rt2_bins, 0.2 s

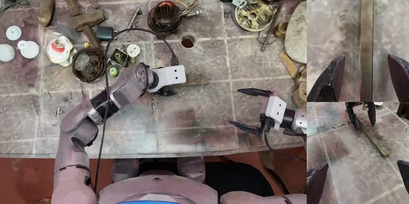R 213 -216 109, 30 85 -44, 94 -34 -1, 82. L 294 -52 24, 6 -60 -80, -99 -11 1, 49. Camera 153 2 701, 12 1 -99, 0 -100 -1

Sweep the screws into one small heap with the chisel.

0 128 128 128 128 128 128 1 128 126 125 128 128 128 106
